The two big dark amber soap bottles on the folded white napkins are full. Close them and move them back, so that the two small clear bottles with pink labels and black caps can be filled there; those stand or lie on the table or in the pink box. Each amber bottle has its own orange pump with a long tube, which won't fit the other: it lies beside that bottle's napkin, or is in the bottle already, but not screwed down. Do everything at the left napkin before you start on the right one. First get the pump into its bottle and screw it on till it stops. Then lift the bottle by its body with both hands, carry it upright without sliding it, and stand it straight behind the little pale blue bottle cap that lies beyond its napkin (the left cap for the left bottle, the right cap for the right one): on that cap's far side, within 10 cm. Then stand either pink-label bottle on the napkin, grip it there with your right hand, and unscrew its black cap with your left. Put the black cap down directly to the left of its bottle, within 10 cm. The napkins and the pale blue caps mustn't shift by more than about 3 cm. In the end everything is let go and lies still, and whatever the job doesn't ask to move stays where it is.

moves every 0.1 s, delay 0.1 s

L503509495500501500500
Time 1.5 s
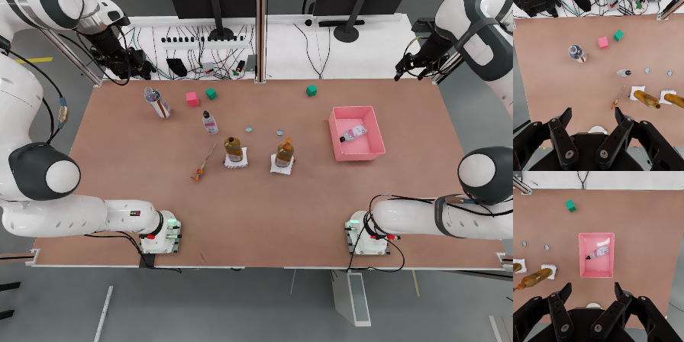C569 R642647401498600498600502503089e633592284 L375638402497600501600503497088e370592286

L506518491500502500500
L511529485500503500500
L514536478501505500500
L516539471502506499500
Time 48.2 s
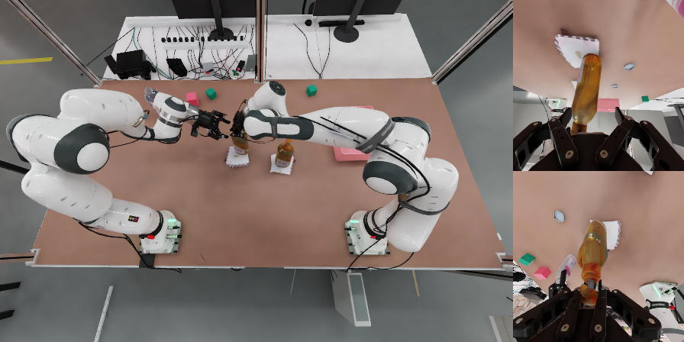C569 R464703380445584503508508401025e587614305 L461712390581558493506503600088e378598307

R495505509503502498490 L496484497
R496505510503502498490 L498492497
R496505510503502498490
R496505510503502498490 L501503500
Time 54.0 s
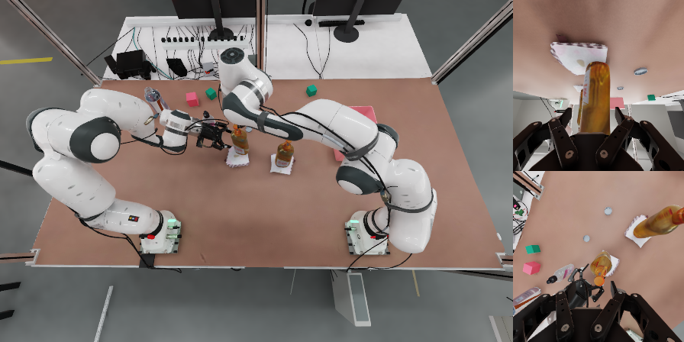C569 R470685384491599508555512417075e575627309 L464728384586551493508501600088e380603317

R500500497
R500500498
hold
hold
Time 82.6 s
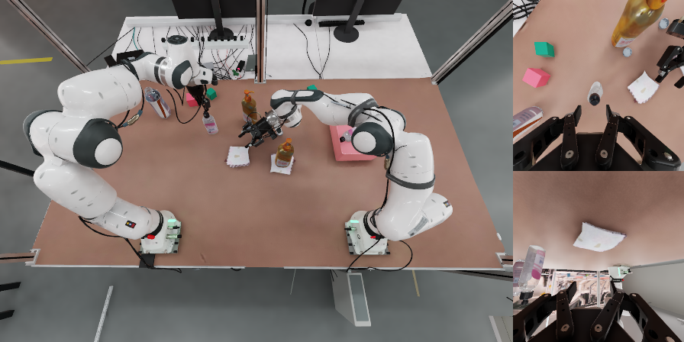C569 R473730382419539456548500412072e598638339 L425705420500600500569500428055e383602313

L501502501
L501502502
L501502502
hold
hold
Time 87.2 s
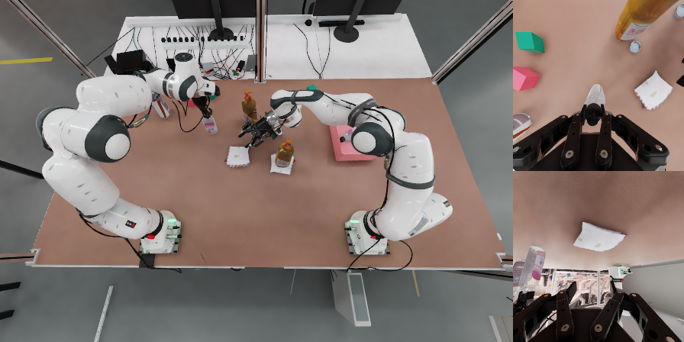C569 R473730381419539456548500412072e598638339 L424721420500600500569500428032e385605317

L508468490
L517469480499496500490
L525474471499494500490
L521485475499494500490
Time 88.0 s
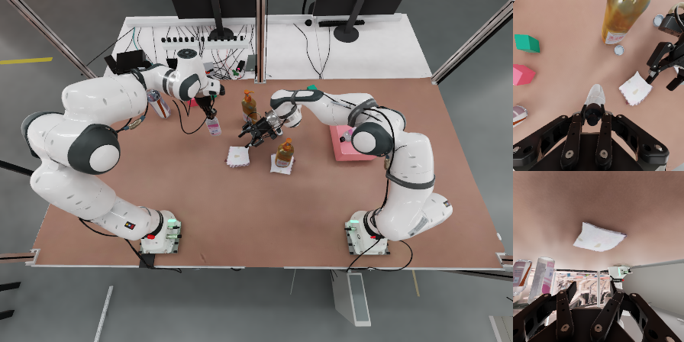C569 R473730382419539456548500412072e598638339 L435711407500600499573499431032e384600308

L530498463501490500490
L528497466501491500490
L528497466501491500490
L528497466501490500490
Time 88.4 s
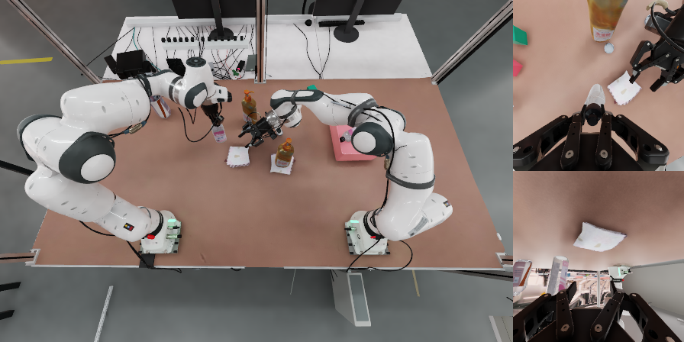C569 R473730382419539456548500412072e598638339 L443711396499600498577499436032e385598304

L527497468502490500490
L528498467502490499490
L529498466502491499490
L526498469501491499490
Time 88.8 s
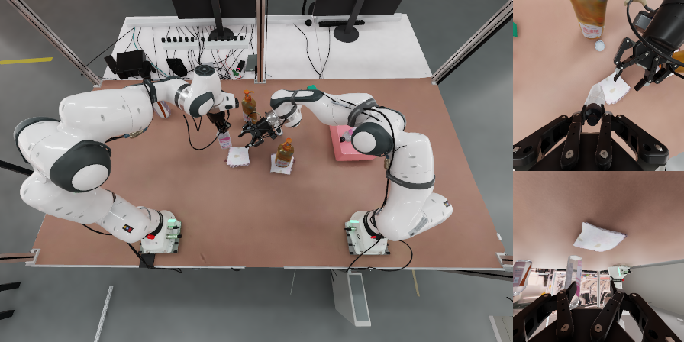C569 R473730381419539456548500412072e598638339 L452711386499600499581500441032e385597300

L525500470501491500490
L523501474501491499490
L519502480501492499490
L514507486501494499490
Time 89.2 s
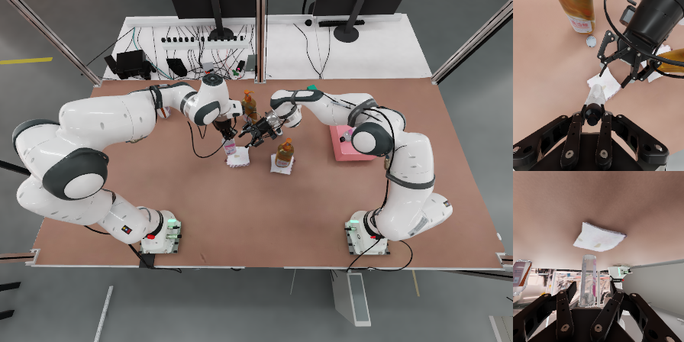C569 R473730381419539456548500412072e598638339 L459711377499600499583500445032e386596297

L510510492501494499490
L507510496501495499490
L505511498501495499490
L505511500501496499490
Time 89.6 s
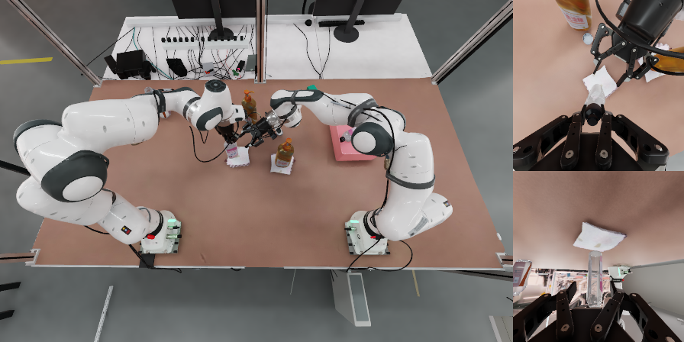C569 R473730381419539456548500412072e598638339 L460714374499600499584500446032e386596296

L506510501501496499490
L506510502501496500490
L507511503500496500490
L507510503500496500490
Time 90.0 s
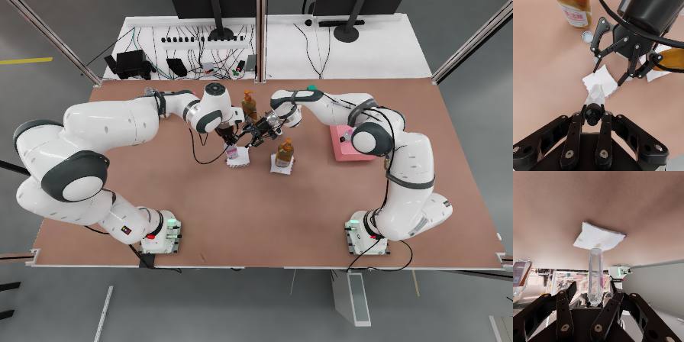C569 R473730381419539456548500412072e598638339 L459716373499600499584500446032e386596296

L508511504500496499490
L509509505501496499490
L509508505500496499490
L508507505500496500490
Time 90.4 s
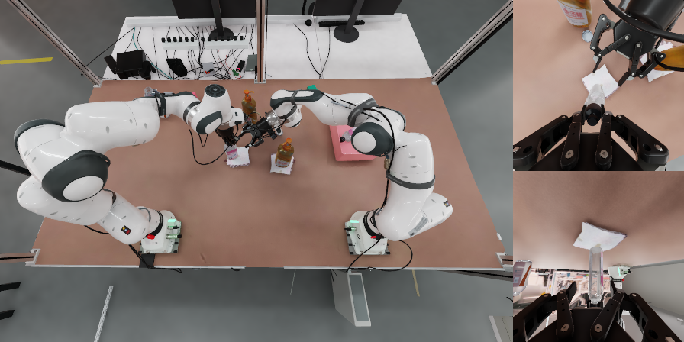C569 R473730381419539456548500412072e598638339 L459717373500600500584500446032e386596296

L508506505500496500490
L508506505500496500490
L508505505500496500490
L508505505500497500490
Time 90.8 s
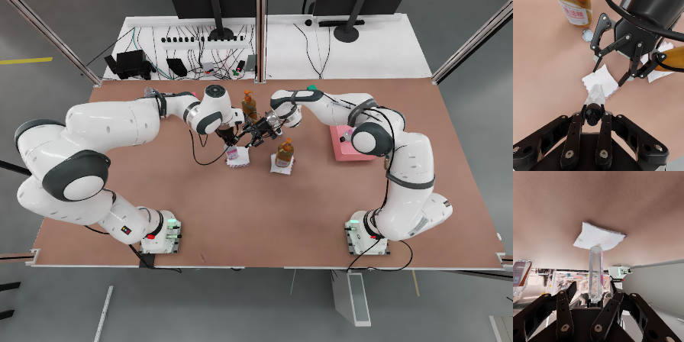C569 R473730381419539456548500412072e598638339 L459718373500600499585500448032e387596297

L507503505
L505501504
L503500503
L500499502
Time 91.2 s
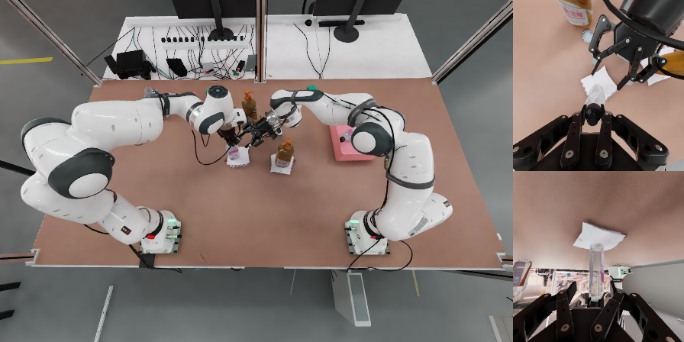C569 R473730382419539456548500412072e598638339 L462719374500600499586500449032e388597298

L498498500
L497498499
L497498499
L497498499
L498498498
L498498498
L498498498
L498498498
L498498498
L498498499
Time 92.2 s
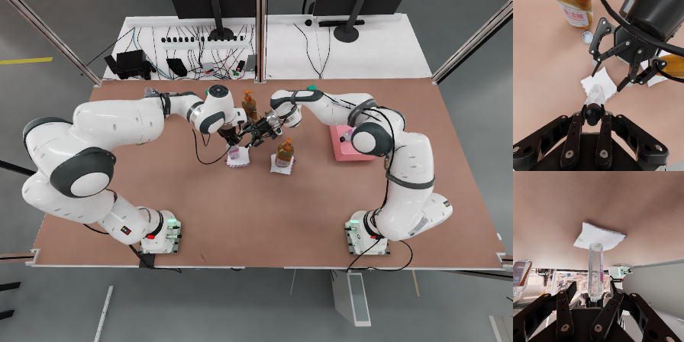C569 R473730382419539456548500412072e598638339 L461719374499600499586500449032e388597299

L499498499
L499498499
L499498499
hold
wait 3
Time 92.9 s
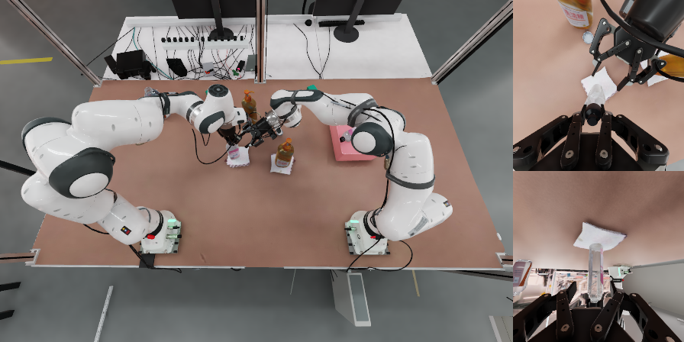C569 R473730382419539456548500412072e598638339 L461718374499600500586500449032e388597299

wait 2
R496501497500501500500 L499502499
R492502494 L499503499
R483507489500503500500 L500503500
R476510485500504500500
R479510487501503500500
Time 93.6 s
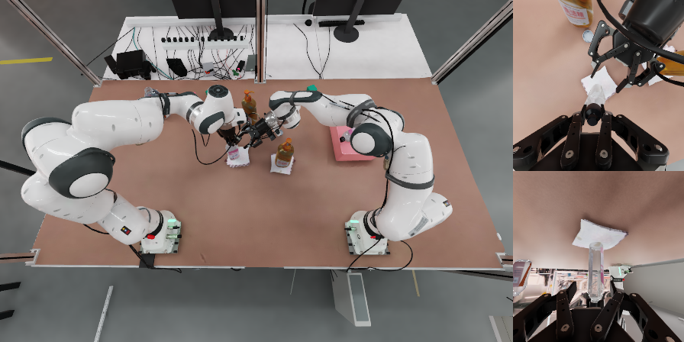C569 R470731380418538457547500411072e596639338 L461719374499600499586500449032e388597299

R479510487
R481508490
R482507494
R487505497
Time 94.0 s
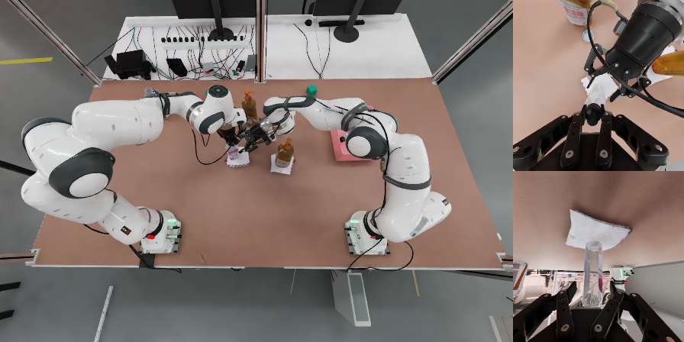C569 R464734375418539458546500411072e593641337 L461719374499600499586500449032e388597299

R488504498
R489503499
R489503499
R489503498
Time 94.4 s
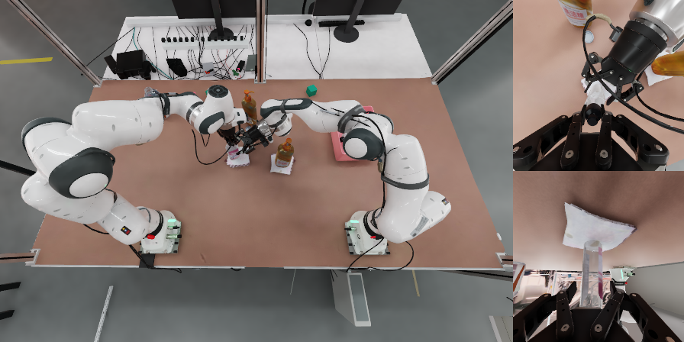C569 R461736374418539458546500411072e591643337 L461719374499600500586500449032e388597299

R491502499
R491502499
R491502499
R492501500
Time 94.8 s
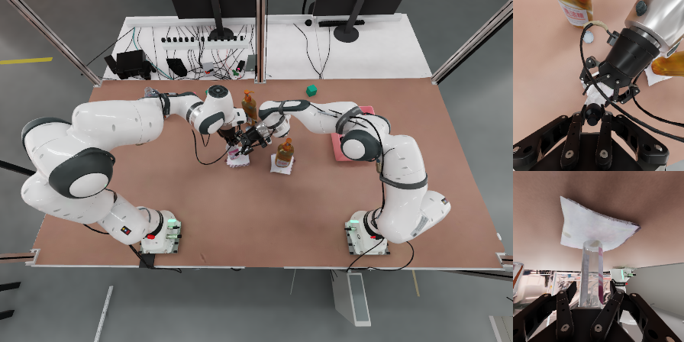C569 R459737373418539458546501411072e590644337 L461719374500600500586500449032e388597299

R493500500
R494500501
R496499501
R497499501
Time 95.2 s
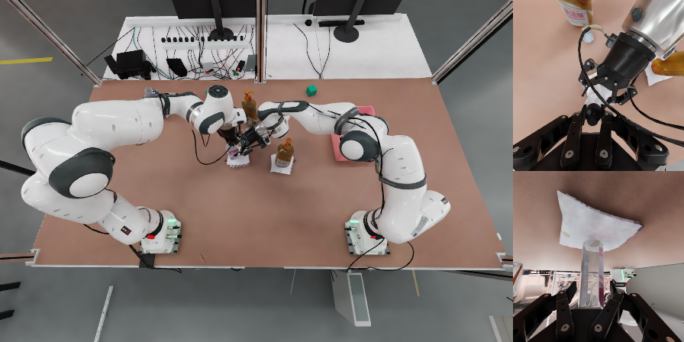C569 R458737372418539458546501411072e589645337 L461719374500600500586500449032e388597299

R497499501
R497498501
R498498501499502500460
R499499501499501500460
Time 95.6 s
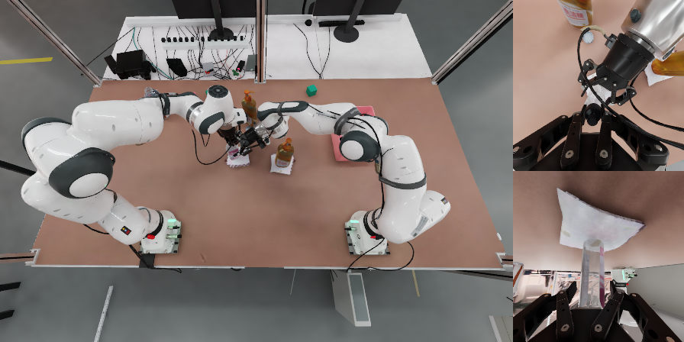C569 R457737372418539459546501411071e589645337 L461719374500600500586500449032e388597299

R501499501499501500460
R502499501499501500460
R502499501499500500460
R502500501499500499460
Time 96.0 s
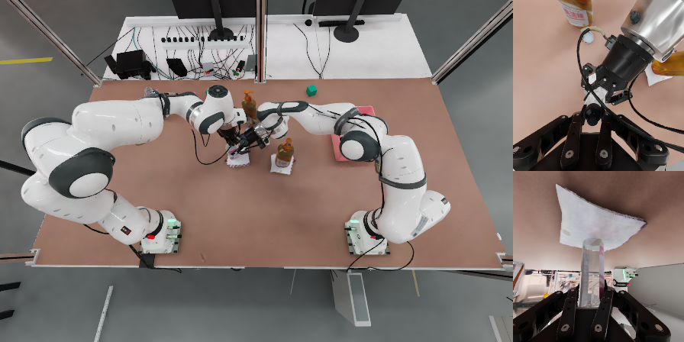C569 R457737373418539459545501411044e589645337 L461719374500600500586500449032e388597299

R502500501500500499460
hold
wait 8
L500500499500479500490
L500499499500458500490
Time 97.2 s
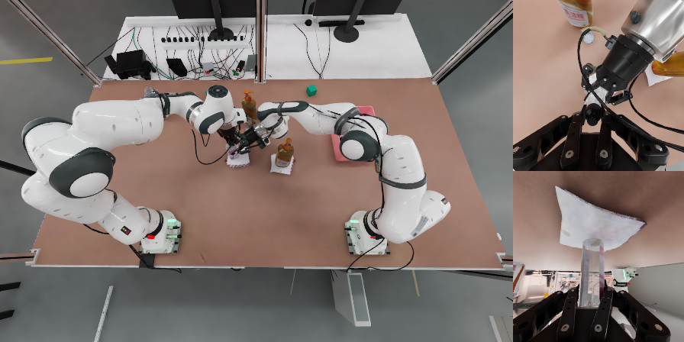C569 R457737373418539459545500411044e589645337 L461719375500600500588500452032e388597299

L500499499500441500490
L500498498500433500490
L501498498500430499490
L501498498500429499490
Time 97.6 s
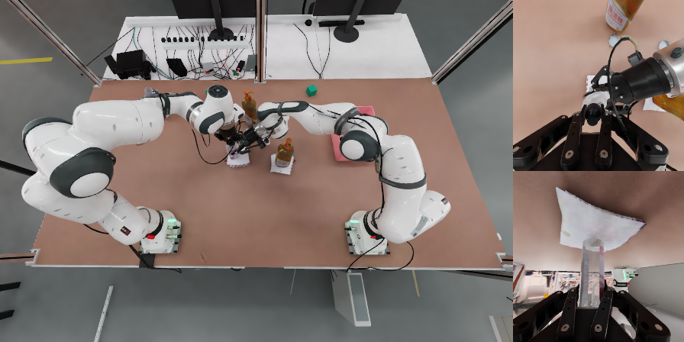C569 R457737373418539459545500411044e589645337 L461719375499600500599501512032e388597299

L501497498500428499490
L501497497500428498490
R500499498 L501497497500427498490
R500499498 L501497497500428498490
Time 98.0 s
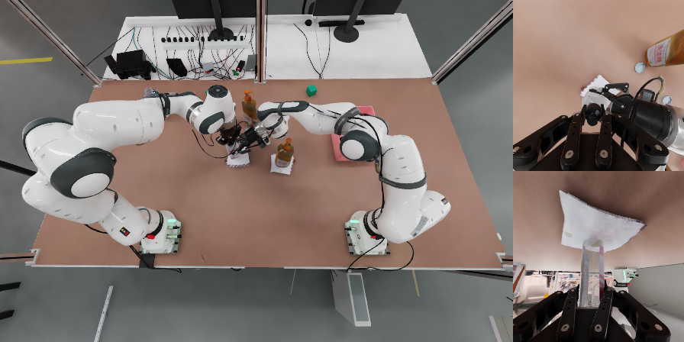C569 R458738374418540459545501411044e589645337 L461719375498600501566500575032e388597298

R498497496 L500497496499427498490
R497496496 L499498495499427498490
R497496495 L498495495499448498490
R497496495 L498491495499469498490
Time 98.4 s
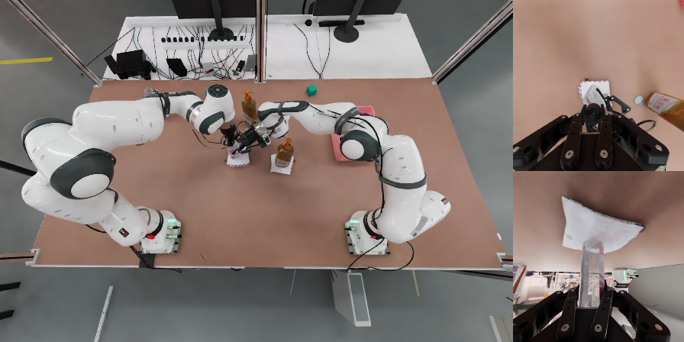C569 R458738374418540459544500410044e589645337 L462718376498600501504499600032e388597298

R497496495 L498483495499485498490
R497496495 L498476495499491498490
R498497496 L499473495499493498490
R499500497 L500472496500494497490
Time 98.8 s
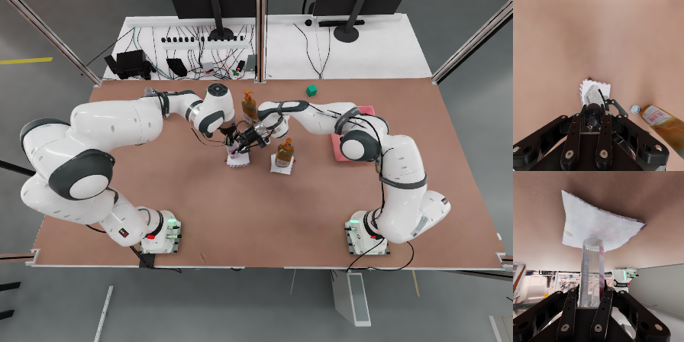C569 R457736373418540459545501411044e589645337 L461716375497600500495500600032e388597297

R501504497 L502476497500495497490
R502507497 L502481497500495497490
R502507498 L502484498500495497490
R501505499 L502487499500495497490
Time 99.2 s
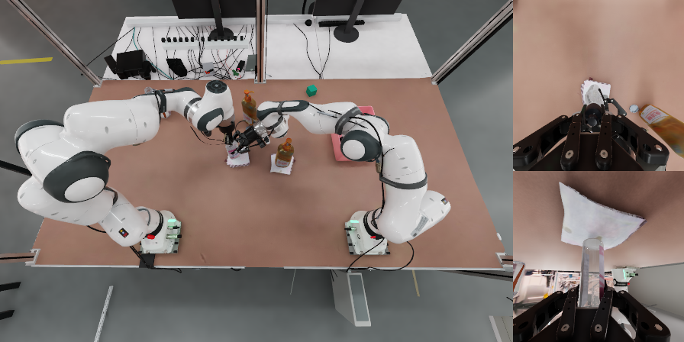C569 R457736373418540459545500411044e589644337 L461714374497600500495500600032e387596296

R500504501 L502487500500495497490
R500503501 L501487501501495497490
R499502503 L500488500501496497490
R499501503 L500491498500498498490
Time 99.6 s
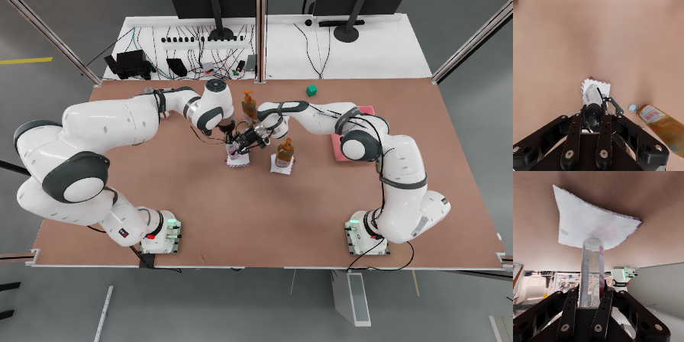C569 R457737372418540458545500411044e589644337 L461711376499600500492500600032e386596295

R499501504 L500496496
R499501504 L499501495
R499501504 L499504495
R499500503 L498505496
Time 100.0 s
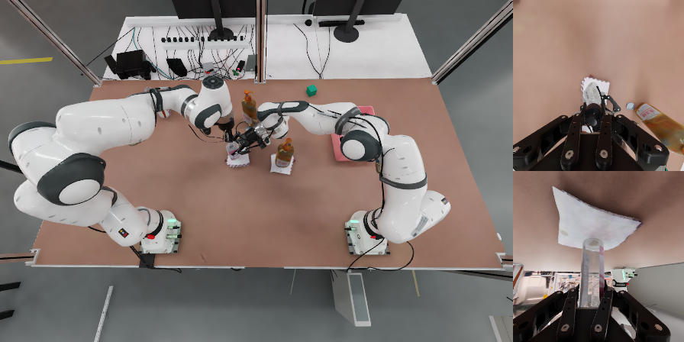C569 R458737372418540459545500411044e589644337 L462709375500600500491500600032e385595294

R498500503 L499503497
R498500502
R498500502
R498500501
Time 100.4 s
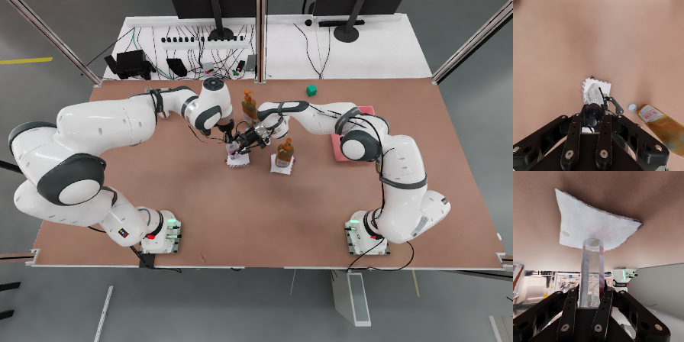C569 R458737373418540459545500411044e589644337 L461710374500600499491501600032e385595294

hold
hold
hold
hold
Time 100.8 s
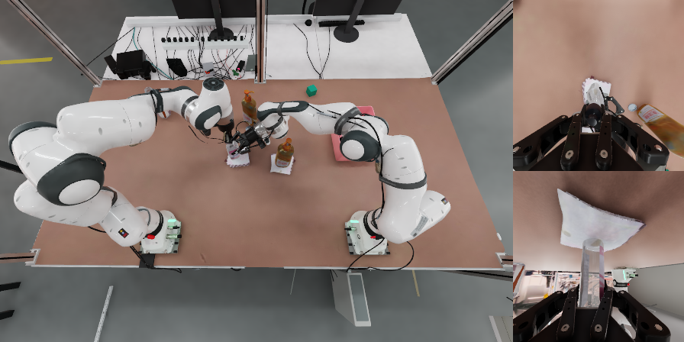C569 R457737373418540459545501411044e589645337 L461710374500600499491501600032e385595294

hold
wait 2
R500499500499500500528 L491500501
R500499500499500500528 L481500501
R500500500500500500528 L466502500
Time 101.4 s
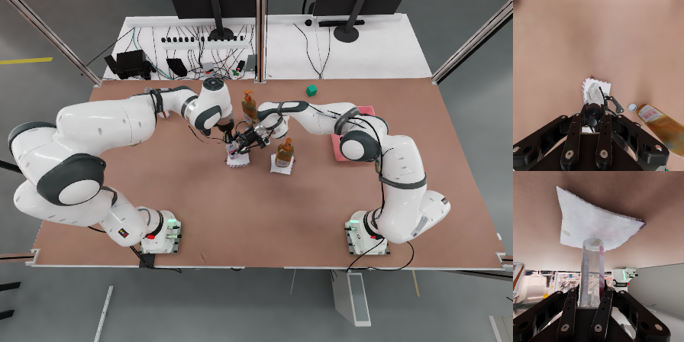C569 R457737373418539459545501411051e589645337 L460710374500600499490501600032e384595294

R501500501500500500520 L454503499
R501501501500500500508 L455503499
R508498504 L458514499
R515494508 L463524498
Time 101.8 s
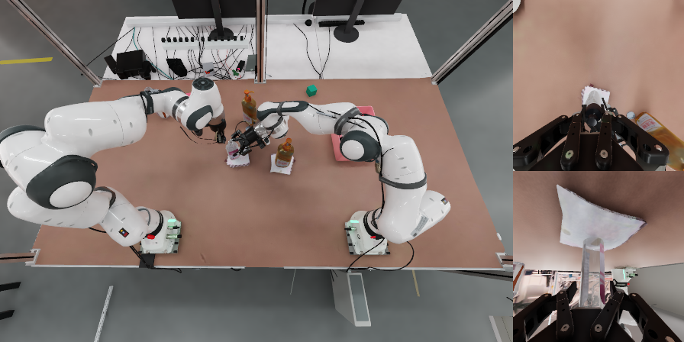C569 R457737373418539459545501411072e589645337 L449711375500600499489501599032e381594291

R515494507 L475523498
R524490510 L484531499
R531486511 L491537501
R537483512 L495542502
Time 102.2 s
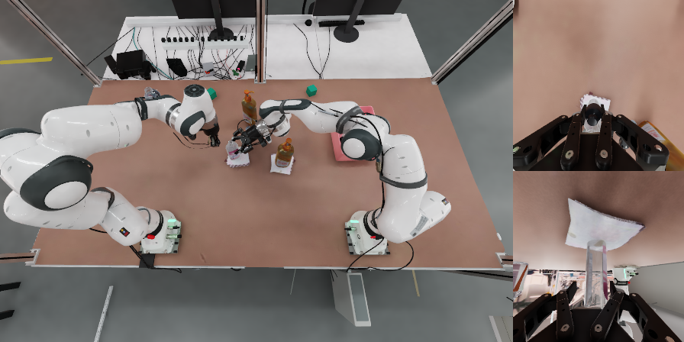C569 R460735377417538459544500410072e592644338 L443719373500600500489500599032e380594291

R544483512501499498518 L497551504
R549484511501500498518 L498556506
R551486509501500497517 L499559507
R554490508 L499557507
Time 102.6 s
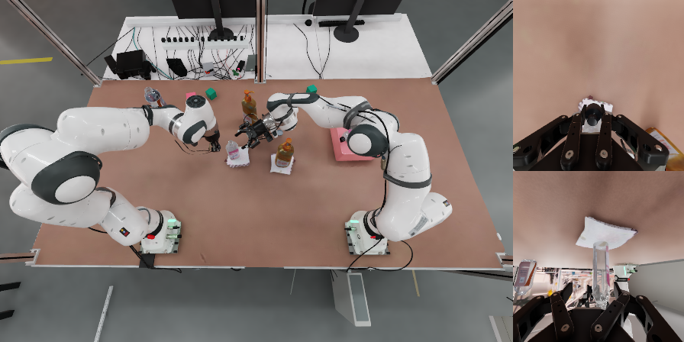C569 R470731384416536460543500410089e597640340 L442731373500600501489500599032e383596296

R555492508501500498500 L500554507
R556494508 L500551507
R543496502 L499537506
R543496502501501498500 L499533506
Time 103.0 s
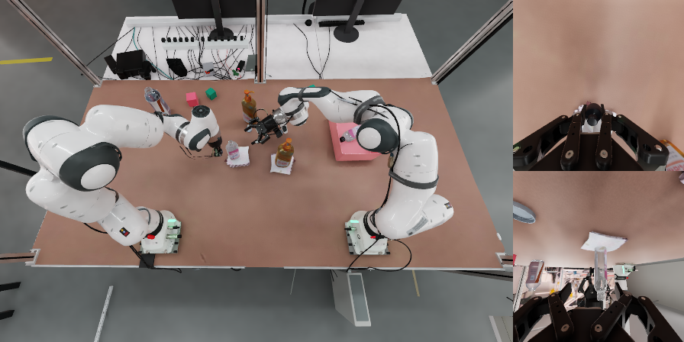C569 R483729389415536461542500409089e604636341 L442745373500600500489500599032e389599303

R544496503 L500530506
R550495505501501498500 L500531506
R541495502 L500527506
R545494501500502498500 L500526506
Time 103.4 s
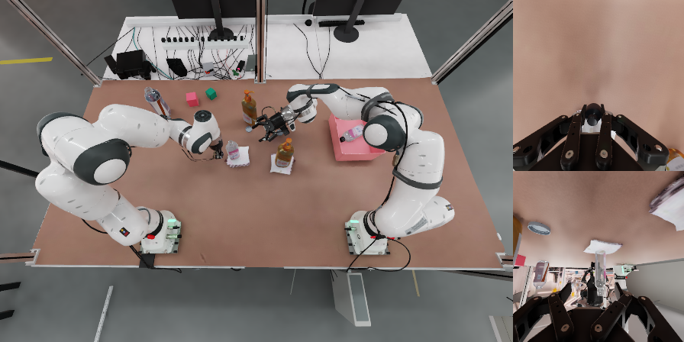C569 R494729393414535463540501408089e609633341 L442751373500600500489500599032e392601307

R547495499 L500526506
R550495498500502498500 L501525506
R555494496501503499500 L501524506
R558494493501503499500 L502522506
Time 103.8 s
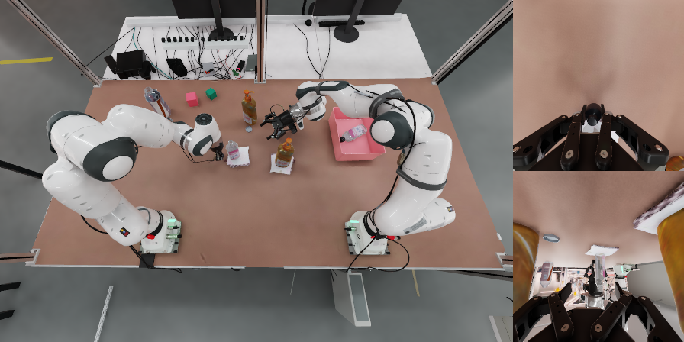C569 R505729396413535465538500407089e614630341 L442755373500600500489500599032e394603309

R555494490500503499500 L502520507
R555494485500504498500 L502517507
R554494482500504498500 L502515506
R551494480500504498500 L502513506
